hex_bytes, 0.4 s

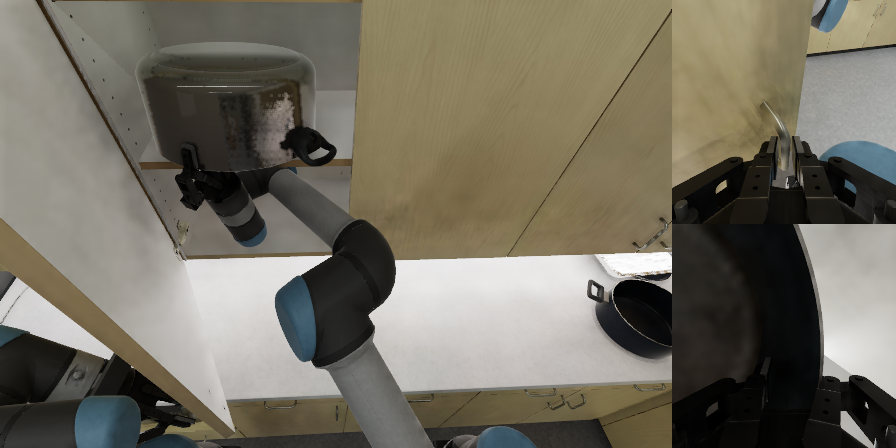R -218 313 440, -11 -97 -21, -39 23 -89, 17. L -243 633 135, 71 70 -9, -12 0 -99, 14. Camera 1074, 1 75 67, 100 -2 0

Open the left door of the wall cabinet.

8058047CE8267F47FCFFF800800800800800800D75
